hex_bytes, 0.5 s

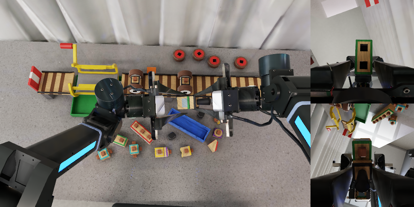R 98 540 193, -90 42 9, 6 33 -94, 31. L 64 556 194, 99 8 8, -5 -33 94, 47. Camera 845, -1 94 33, 100 1 0

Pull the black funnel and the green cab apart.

7FF80D8037F97FF80EFFF8067FF8048087F67FEFFF
